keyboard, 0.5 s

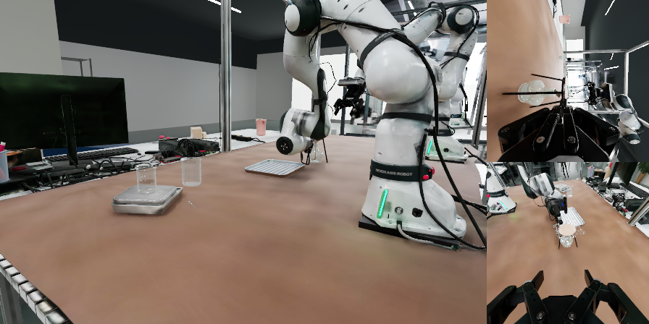R 525 85 1578, -50 76 -42, -64 1 77, 87. L 329 182 1379, 51 3 86, 2 -100 2, 2. Camera 310, 0 21 98, 100 0 0

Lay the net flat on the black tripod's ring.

L> d1 x2
